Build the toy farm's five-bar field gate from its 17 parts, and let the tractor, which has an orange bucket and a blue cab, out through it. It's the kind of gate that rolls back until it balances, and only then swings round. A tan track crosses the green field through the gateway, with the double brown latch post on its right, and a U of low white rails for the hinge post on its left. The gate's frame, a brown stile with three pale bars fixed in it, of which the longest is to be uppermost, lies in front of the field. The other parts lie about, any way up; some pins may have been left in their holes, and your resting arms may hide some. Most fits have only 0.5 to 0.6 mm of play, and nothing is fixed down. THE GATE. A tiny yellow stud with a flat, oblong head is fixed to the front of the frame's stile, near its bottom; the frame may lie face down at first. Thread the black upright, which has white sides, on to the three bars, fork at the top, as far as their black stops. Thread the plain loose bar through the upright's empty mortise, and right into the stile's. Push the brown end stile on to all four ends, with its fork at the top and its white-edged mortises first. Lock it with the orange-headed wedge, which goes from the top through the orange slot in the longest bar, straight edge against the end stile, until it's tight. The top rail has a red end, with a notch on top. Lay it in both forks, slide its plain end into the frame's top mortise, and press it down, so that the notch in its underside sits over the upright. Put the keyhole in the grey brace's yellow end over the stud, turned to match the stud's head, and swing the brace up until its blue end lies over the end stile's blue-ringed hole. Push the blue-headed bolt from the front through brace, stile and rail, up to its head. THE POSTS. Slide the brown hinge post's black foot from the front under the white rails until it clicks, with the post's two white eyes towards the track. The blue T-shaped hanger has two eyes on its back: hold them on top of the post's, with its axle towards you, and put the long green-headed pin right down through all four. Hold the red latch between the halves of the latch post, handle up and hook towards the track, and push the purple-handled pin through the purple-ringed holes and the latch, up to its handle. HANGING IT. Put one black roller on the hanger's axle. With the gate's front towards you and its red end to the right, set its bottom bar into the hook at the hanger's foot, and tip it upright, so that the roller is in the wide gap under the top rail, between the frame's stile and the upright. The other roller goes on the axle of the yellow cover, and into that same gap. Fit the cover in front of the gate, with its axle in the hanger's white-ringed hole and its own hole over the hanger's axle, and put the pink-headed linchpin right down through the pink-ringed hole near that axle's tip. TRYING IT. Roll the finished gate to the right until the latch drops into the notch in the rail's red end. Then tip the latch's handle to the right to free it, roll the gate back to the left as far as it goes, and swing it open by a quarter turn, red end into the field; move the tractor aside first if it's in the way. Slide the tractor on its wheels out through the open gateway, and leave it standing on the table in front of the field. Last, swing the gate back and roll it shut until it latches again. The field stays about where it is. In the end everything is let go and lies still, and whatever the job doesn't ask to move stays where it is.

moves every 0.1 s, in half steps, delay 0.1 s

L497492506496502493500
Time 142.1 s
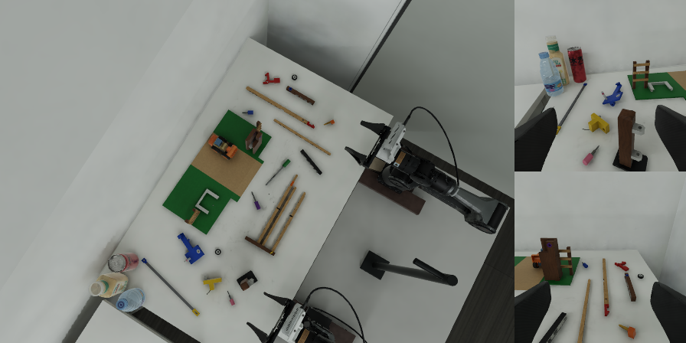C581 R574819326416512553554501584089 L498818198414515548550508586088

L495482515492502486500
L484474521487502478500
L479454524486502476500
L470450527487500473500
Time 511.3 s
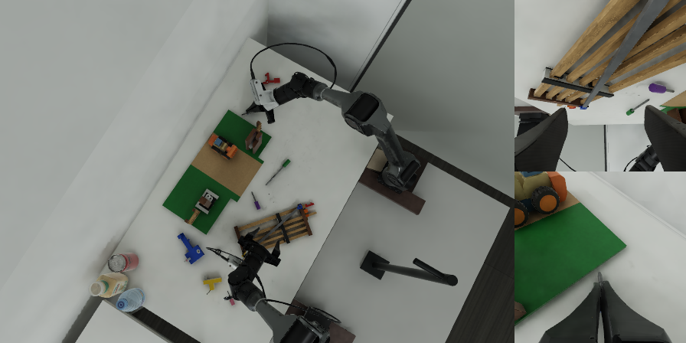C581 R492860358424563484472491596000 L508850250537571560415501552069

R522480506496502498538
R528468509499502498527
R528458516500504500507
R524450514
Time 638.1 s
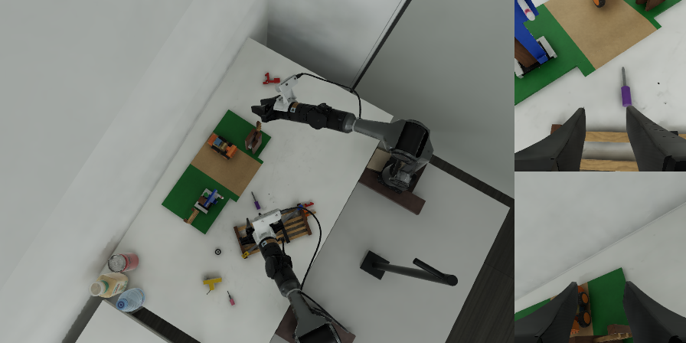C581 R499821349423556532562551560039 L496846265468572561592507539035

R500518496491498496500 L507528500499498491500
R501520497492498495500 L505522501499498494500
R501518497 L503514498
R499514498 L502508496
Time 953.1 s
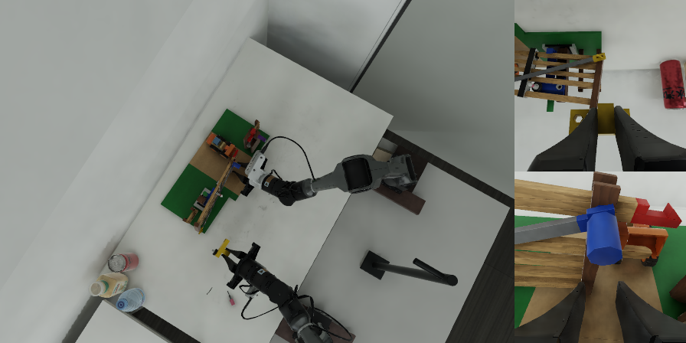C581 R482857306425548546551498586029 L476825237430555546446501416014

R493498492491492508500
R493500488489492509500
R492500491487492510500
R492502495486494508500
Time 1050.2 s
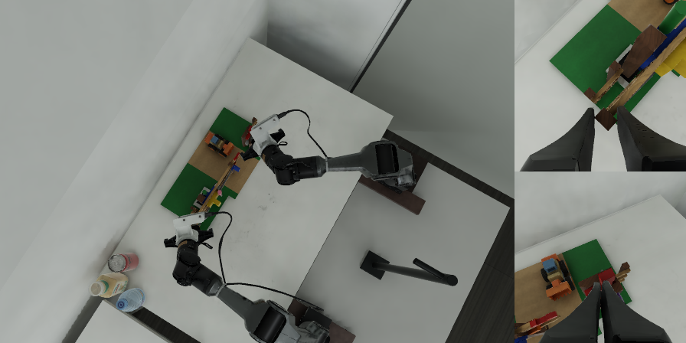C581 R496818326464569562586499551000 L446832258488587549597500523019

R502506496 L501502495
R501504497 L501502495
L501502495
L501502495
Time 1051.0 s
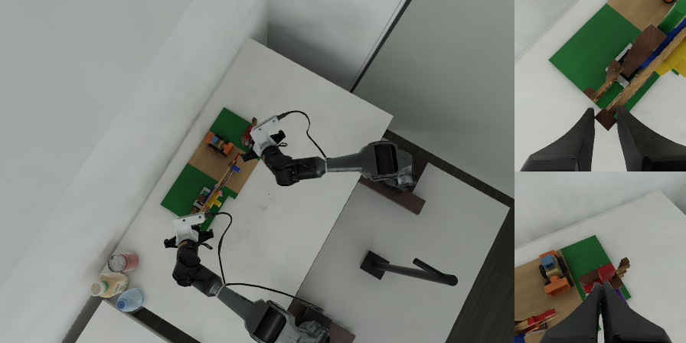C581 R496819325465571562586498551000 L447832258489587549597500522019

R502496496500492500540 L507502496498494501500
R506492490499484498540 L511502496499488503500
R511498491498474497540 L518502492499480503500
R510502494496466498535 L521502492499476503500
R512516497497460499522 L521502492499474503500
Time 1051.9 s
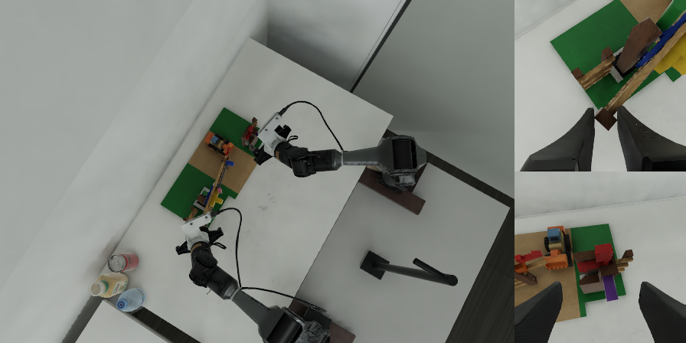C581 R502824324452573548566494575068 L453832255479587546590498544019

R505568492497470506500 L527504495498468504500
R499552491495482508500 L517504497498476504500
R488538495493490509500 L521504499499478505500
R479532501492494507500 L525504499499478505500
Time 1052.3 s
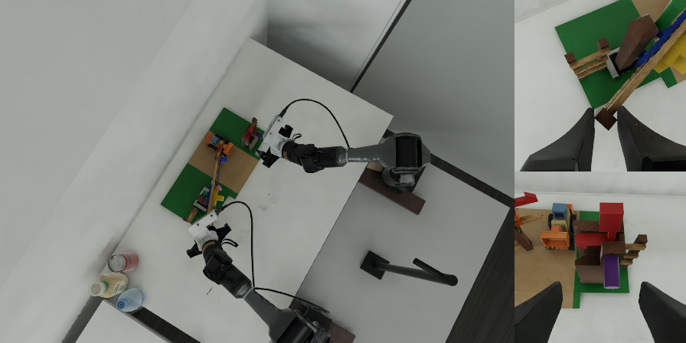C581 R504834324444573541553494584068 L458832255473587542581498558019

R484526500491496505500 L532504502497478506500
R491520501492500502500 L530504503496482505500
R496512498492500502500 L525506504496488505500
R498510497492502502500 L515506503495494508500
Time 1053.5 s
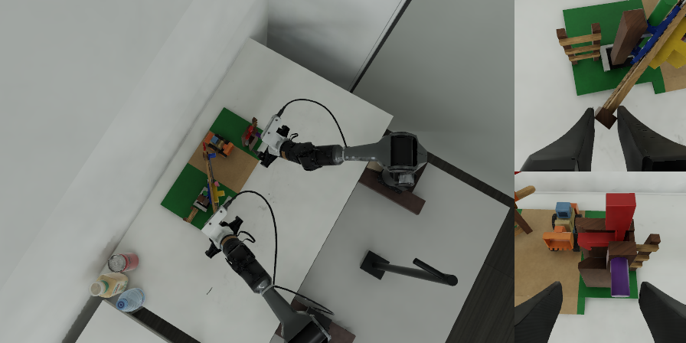C581 R502837324442572537552498585068 L467832256464586535565496576019

L506508499492506507500
L503508498492508507500
L503508498492508507500
L503508498492508507500
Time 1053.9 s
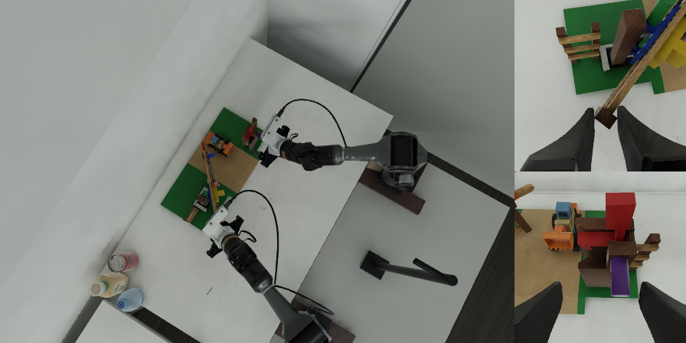C581 R502837324442572537552498585068 L467832256463586535564496577019

L503508498493506504500
L503508498495504503500
L502508499
L501508497
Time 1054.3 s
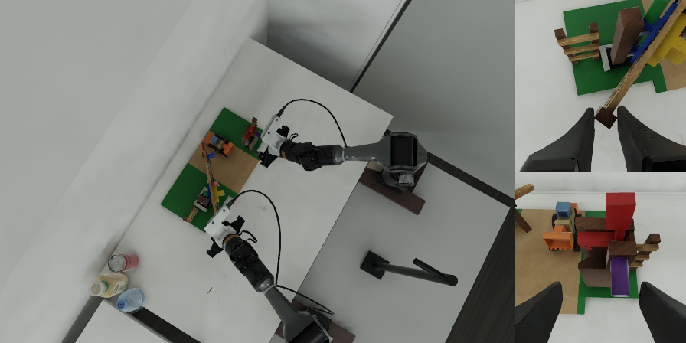C581 R502837324442572537552498585068 L468832256462586534566500575019

L499506498
L500506500
L500506500
L500506500
L500506500
L500506500
L500506500
L500504500
L500504500
L501504502
L501504502
hold
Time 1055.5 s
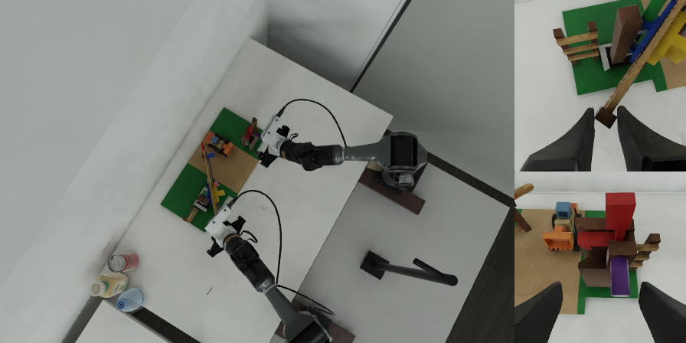C581 R502837324442572537552498585068 L468832256462586534567500575019

hold
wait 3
L505500501499498498500
L512502505499494498500
L521502508499488498500
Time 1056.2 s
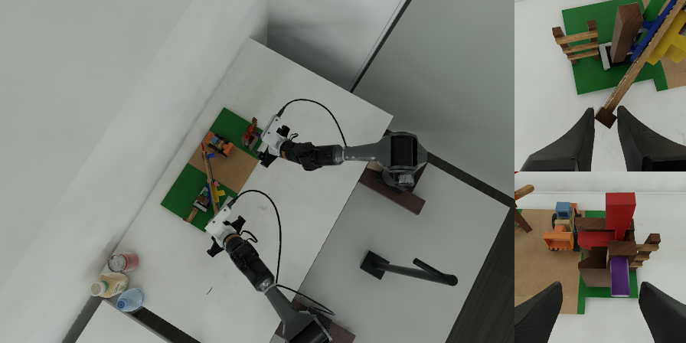C581 R502837324442572537552498585068 L468832256462586533566500575019

L530500512499484498500
L536500518501482497500
L538500524502480499500
L540500528500480500500
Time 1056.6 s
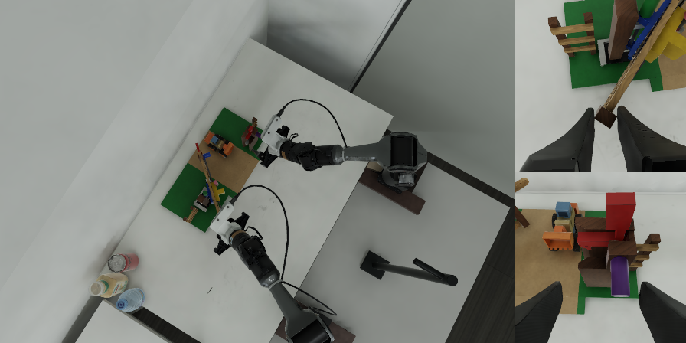C581 R502837324442572537552498585068 L472833258460587530559500581019

L537498532500480500500
L534496534500480500500
L530494536500478500500
L526494536501480502500
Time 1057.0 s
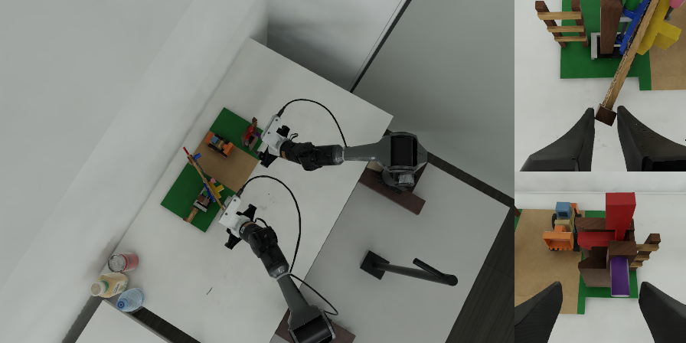C581 R502837324442572537552498585068 L478833262457587525550500587019

L520492534501482502500
L513492527501486502500
L509490523502488503500
L506488522502490503500
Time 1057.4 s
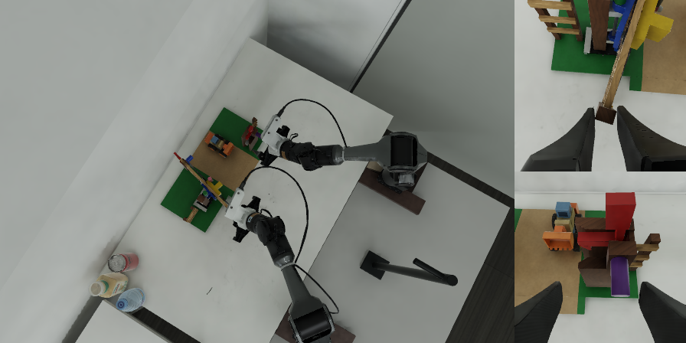C581 R502837324442572537552498585068 L481834266456587520541500591019

L504488519502494503500
L504488519500494504500
L503486521500492504500
L502486520500492504500
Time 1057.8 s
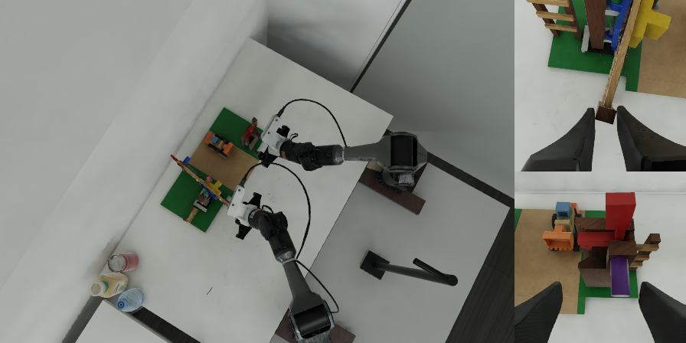C581 R502837324442572537552498585068 L483834268455588518537500593018

L501486518503492505500
L499484514503492505500
L498484513503494505500
L496484509501496506500
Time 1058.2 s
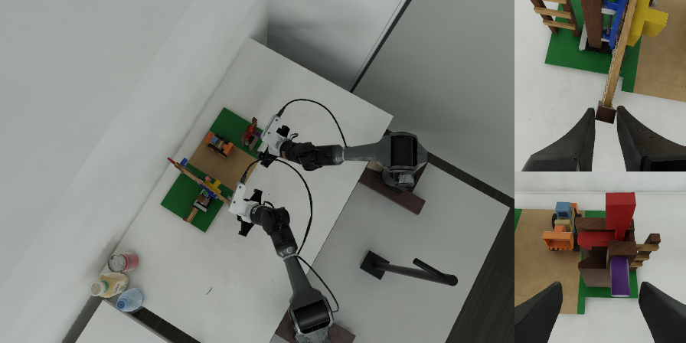C581 R502837324442572537552498585068 L484835270455588516533500594018

L495484508
L497484506
L496484505
L496486505
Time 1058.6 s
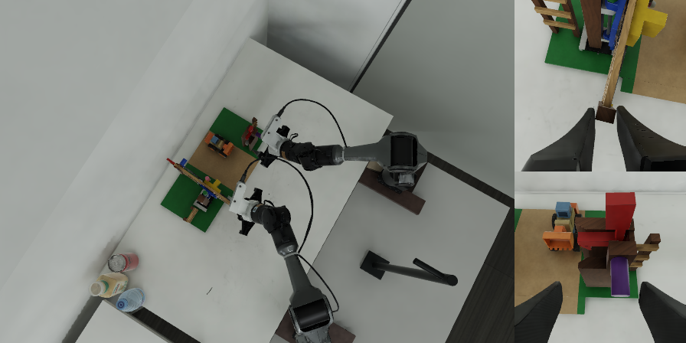C581 R502837324442572537552498585068 L484834270454587515532500595018

L496488505
L498492504
L497494502
L498496501
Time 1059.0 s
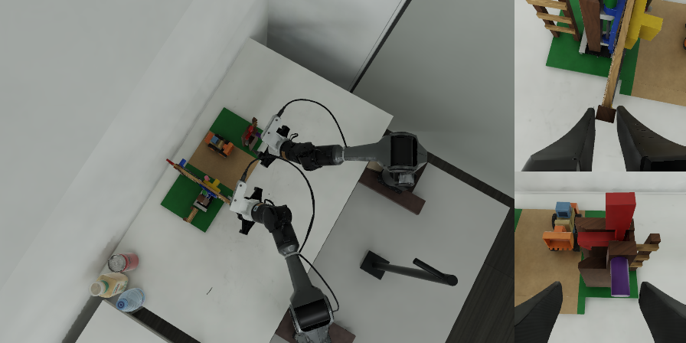C581 R502837324442572537552498585068 L484833271452586516532500595018

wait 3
R494504506
R489508509499498498500
R482510513
R477504516
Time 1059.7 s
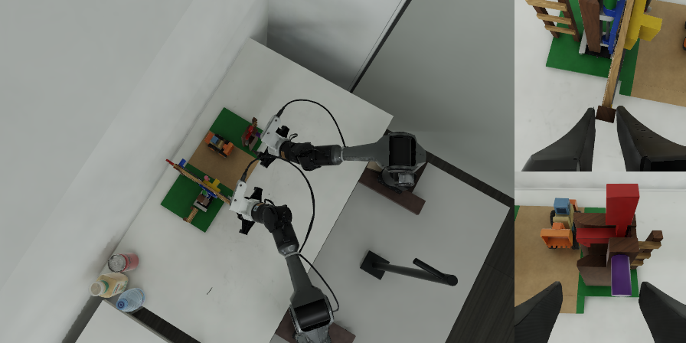C581 R502839324443574537552498585068 L484833271452586516532500595018

R476500514
R478498513499500503500
R479496512
R479496512
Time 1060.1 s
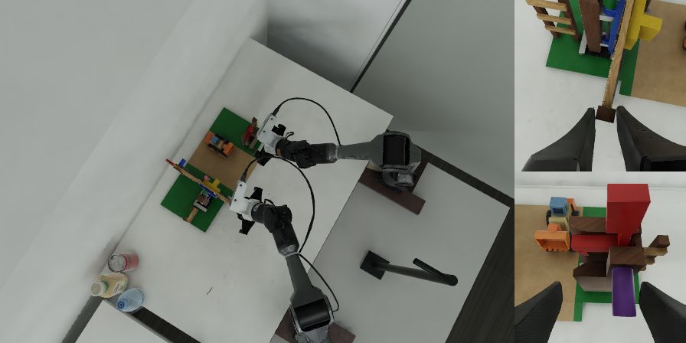C581 R499841326444574537552497585068 L484833271452586516532500595018

R480496514
R480494514499500503500
R484490509
R488488507
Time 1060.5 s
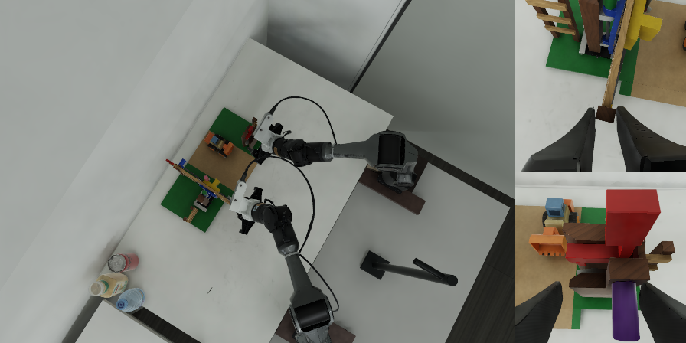C581 R498843327445575537552497585068 L484833271452586516532500595018

R491488505
R494488506
R494486506
R494486506
R493488504
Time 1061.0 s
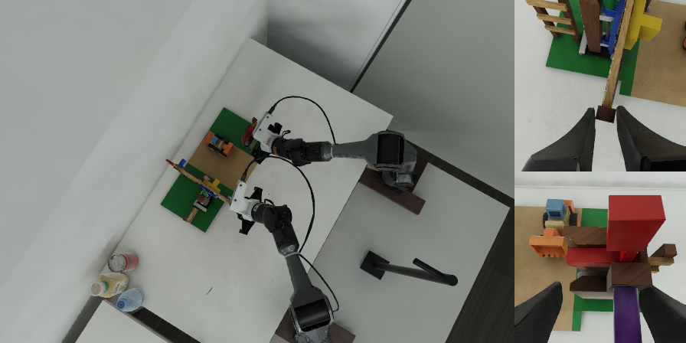C581 R497843328445575536552497585068 L484833271452586516532500595018

R495490503
R496492500
R497496499
R499496498
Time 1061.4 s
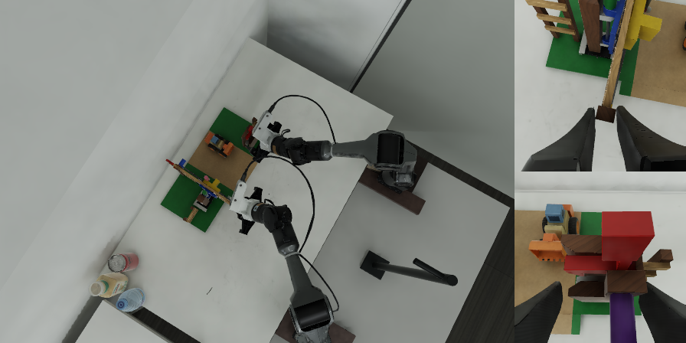C581 R496842328444574537552497585068 L484833271452586516532500595018

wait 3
R500498500500500500495
R500498500500500500495
R500500500500500500490
R500498500500500500490
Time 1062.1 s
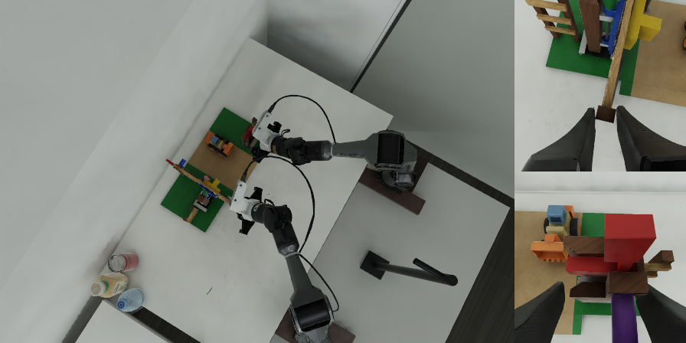C581 R496842328444574536552498585062 L484833271452586516532500595018

R500500500500500500490
R500500500500500500490
R500500500500500500491
R500500500500500500495
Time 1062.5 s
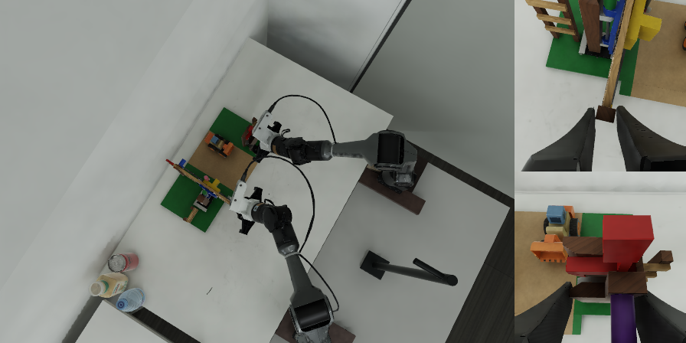C581 R496841328444574536552498585049 L484833271452586516532500595018

R500500500500500500495
R500500500500500500495
R499500498500500500505
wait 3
R503500498
R505500497
R509500495
R510500494
R514500492
R516500491
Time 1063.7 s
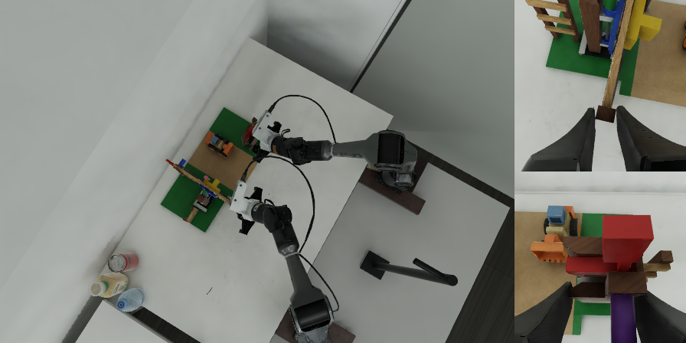C581 R496841328443574536552498585049 L484833271452586516532500595018

R518500492
R521500492
R519500493
R517500493
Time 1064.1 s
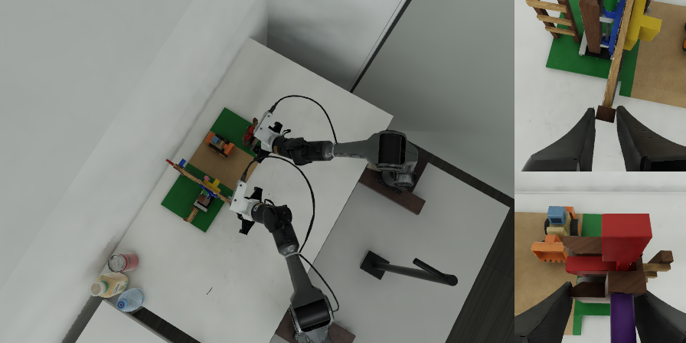C581 R497841328443574536552499585049 L484833271452586516532500595018

R515500494
R515500494
R513500495
R513500495
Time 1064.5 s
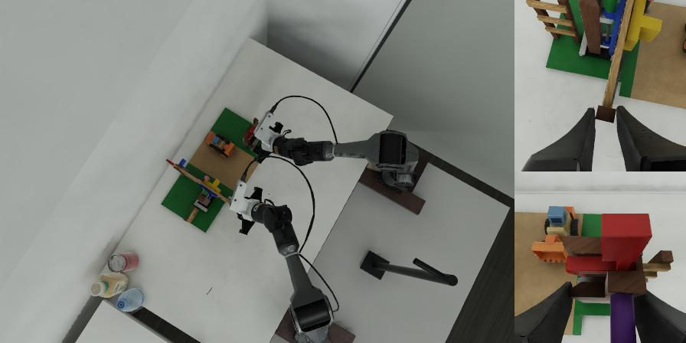C581 R497841328443574536553499585049 L484833271452586516532500595018

R513500495
R513500495
R513500495
R513500495
R513500495
R513500495
R513500495
R517500493
R520500491
R523500489
R525500488
R522500490
R517500493
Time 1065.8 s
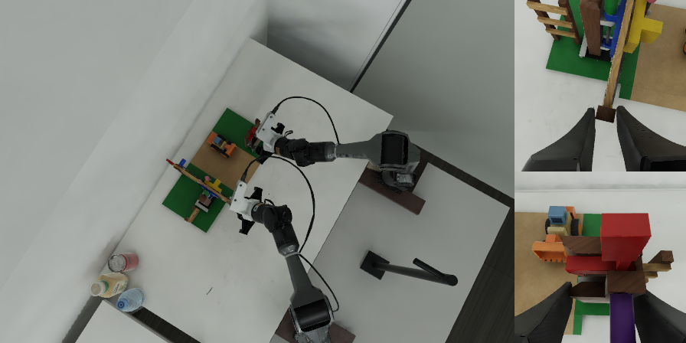C581 R499841327443574536553499585049 L484833271452586516532500595018

R514500492
R512500493
R512500493
R512500493
R512500493
R512500493
R512500493
R512500493
R512500493
R512500493
R512500493
R510500494502498496508 L503500501499504498500
R509500495 L508500502501508497500
R508500498 L510500501501510497500
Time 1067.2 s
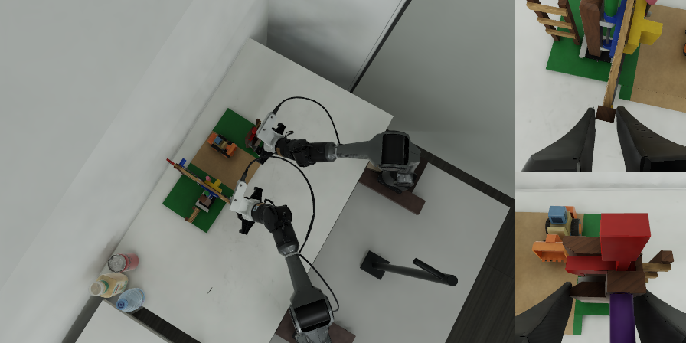C581 R499841327443574536553499585049 L484833271452586516532500595018

R504500500 L514502501501508497500
R506500499 L513504499501506497500
R506500499 L512506497
R506500499503500498520 L510506497
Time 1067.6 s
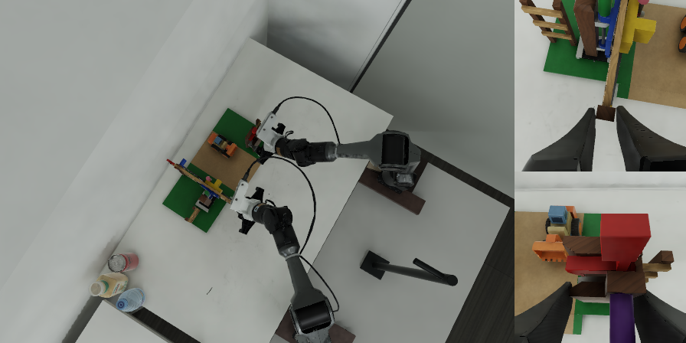C581 R499841327443574536553499585049 L484832272453586518536500593018

R506500499503500498520 L510506497
R506502499501500497510 L510506497
R507506500 L508506498
R505508501 L508504498
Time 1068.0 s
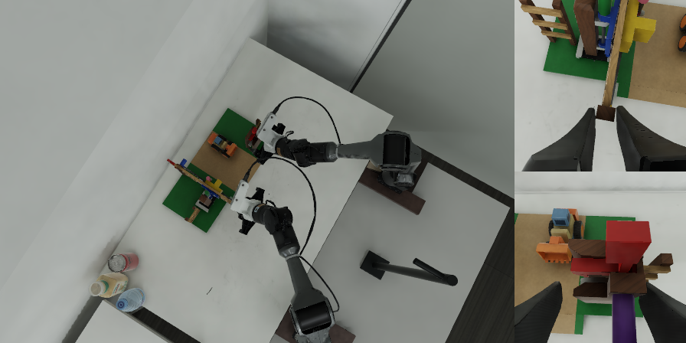C581 R499840326443573536552499585068 L485832271453586518536500593018

R504506500 L506504499
R503506501 L504504500
R502504499
R502504499
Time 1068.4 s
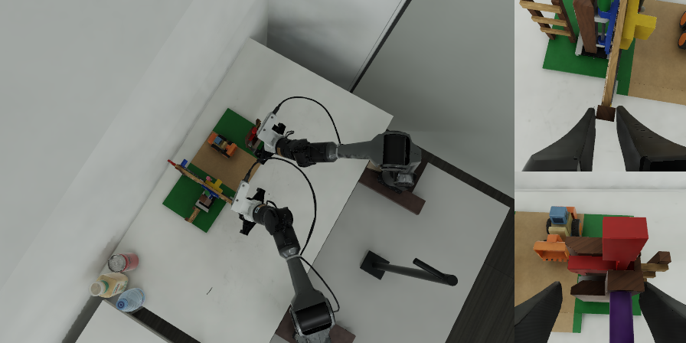C581 R500841327443574537553498585068 L485832271454587518536500593018

hold
hold
hold
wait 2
L501500502500502500490
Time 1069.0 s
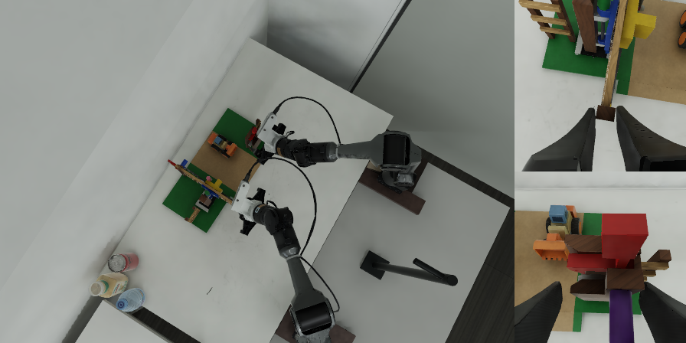C581 R500841327444574536553498585068 L485833271454587518537500593018

hold
L501500502500502500483
L501500502500502500483
L501500502500502500523
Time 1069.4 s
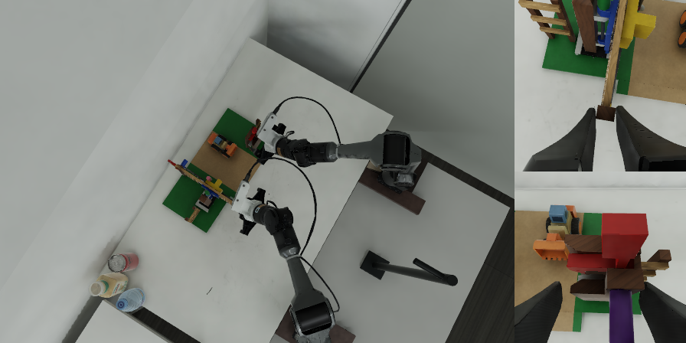C581 R500841327444574536553498585068 L485833271454587518537500593017

L501500502500500500523
L501500502500500500518
hold
hold
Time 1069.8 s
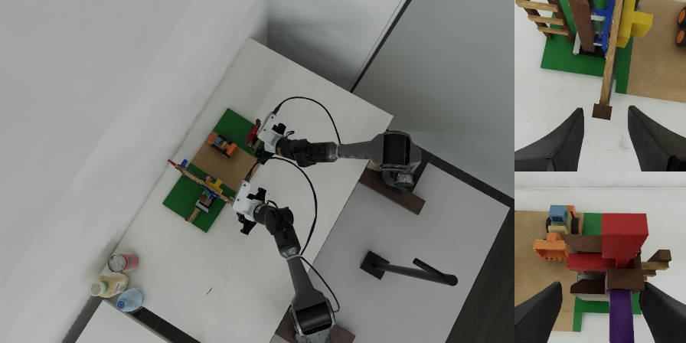C581 R500841327444574536553498585068 L486833272454587519538500593038

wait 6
R510500494 L504486495
R522498490502502499500 L508474490
R528494484 L513460490
R528486484 L516448491
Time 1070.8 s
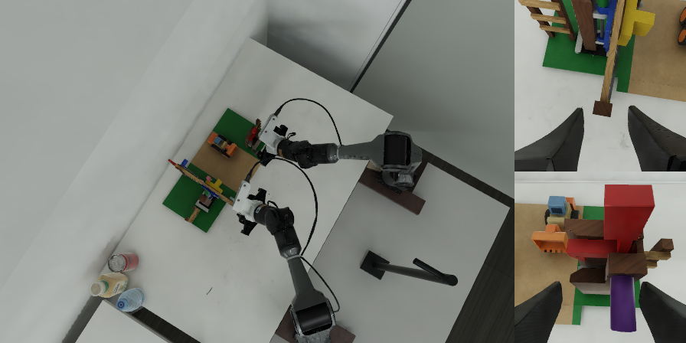C581 R502842325445575536553498585068 L486832271454587518537500593039

R529484485 L496446474
R530486487 L476452456499500498500
R545478483503500501500 L461462442
R561472478504500500500 L450474427500498500500
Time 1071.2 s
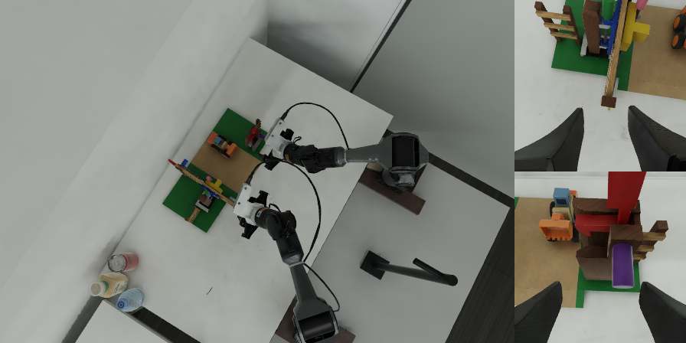C581 R507841322444575536553498585068 L486824267454587519538499593039

R573468478510496497500 L461488435
R578466479513494495500 L473496451
R576470483515492494500 L480498470
R558472489522484487495 L488500484
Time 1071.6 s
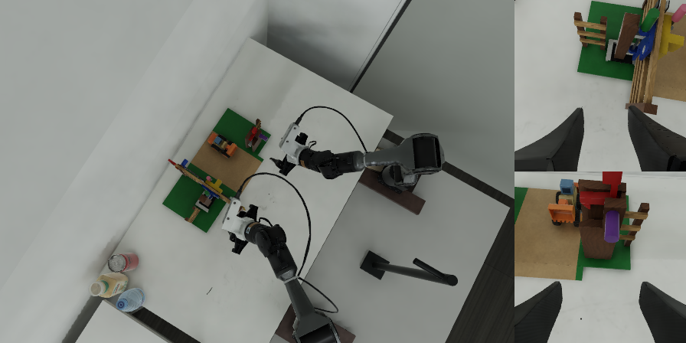C581 R518835317443574537550495587068 L480821257454587517536500593039

R544476492529480483495 L492502495
R517480497534474480495 L497502499
R497486502538474478495
R475488505538472478495 L497502502
